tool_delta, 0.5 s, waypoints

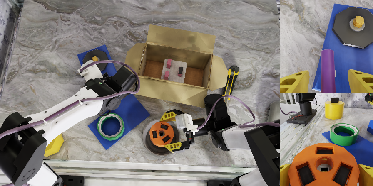R 63 857 176, -97 19 -13, -13 1 99, 78. L -176 832 341, -42 71 56, 80 0 59, 46. Camera 935, -2 94 35, 100 2 0

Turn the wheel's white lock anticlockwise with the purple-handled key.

R499500500500500500459 L500501500499500501454
